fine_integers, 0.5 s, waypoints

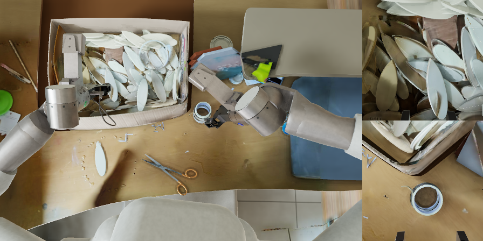R 350 -96 133, 22 26 -94, 77 -64 0, 57. L 417 227 127, 46 -9 -88, 0 -100 10, 41. Camera 104 -7 1080, 23 0 -97, 2 -100 0
35023,-9584,13280,-26797,-12512,-4691,5705,41737,22708,12744,29578,296,7293,4135

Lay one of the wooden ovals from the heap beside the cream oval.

35011,-9562,13292,-26788,-12522,-4697,5832,41881,19682,11572,30391,2283,6731,4062
